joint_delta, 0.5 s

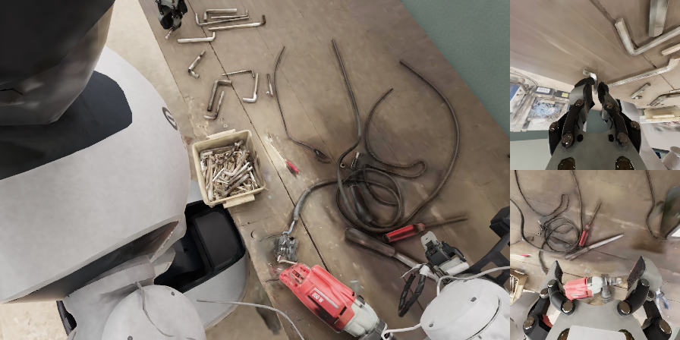R joints -46 -18 72 -114 -15 15 80, 460 -348 220, 55 14 -82, 26 -97 1, 120. L joints -60 -33 108 -95 -63 13 -48, 233 496 29, -21 -16 -96, 60 -80 0, 6. Camera 145 -233 775, 14 30 -94, 91 -42 0

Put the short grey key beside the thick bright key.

L533510477515504500511494
